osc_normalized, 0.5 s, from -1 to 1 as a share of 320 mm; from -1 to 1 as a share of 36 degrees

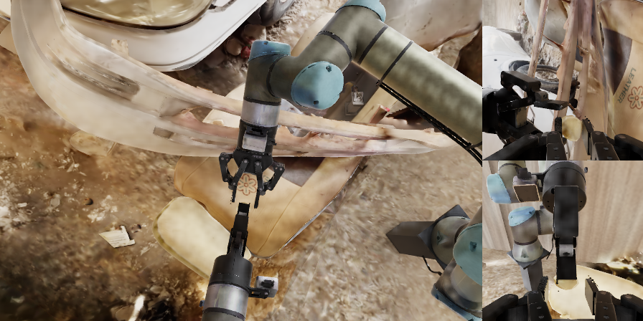R 448 133 696, -61 61 -50, 71 71 -1, 45. L 425 155 692, 61 -61 -51, -36 36 -86, 25. Camera 407 172 1433, 15 -10 -98, -57 -82 0

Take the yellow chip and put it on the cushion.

[-0.021, 0.020, -0.017, 0.000, 0.000, 0.000, 0.90, 0.000, 0.000, 0.001, 0.000, 0.000, 0.000, 1.00]
